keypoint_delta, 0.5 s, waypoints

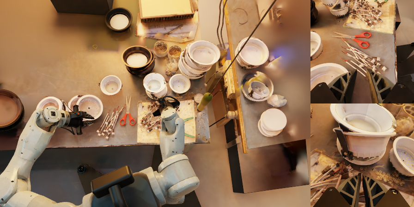R 41 1314 422, -15 77 61, 90 -15 42, 2. L -327 1249 309, 60 79 13, 22 0 -98, 17. Camera 1377, 0 95 31, 100 0 0

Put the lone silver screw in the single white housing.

R565499595577498510567490503 L500500500501500496499500504
